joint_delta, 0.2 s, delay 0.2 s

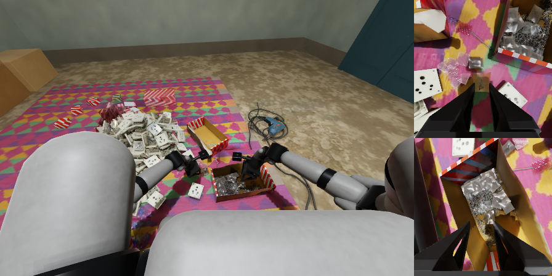R joints -14 39 -39 -99 -14 38 -65, 433 -118 113, -14 40 -90, 95 -20 -24, 45. L joints -11 34 -37 -92 -6 37 -39, 483 114 79, 19 -39 -90, -89 -45 0, 28. Torso joints 36. Base. Camera 65 59 765, 70 1 -72, 0 -100 -1

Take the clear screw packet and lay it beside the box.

R483492415505371495559499 L505436514611455437499489 B500500500
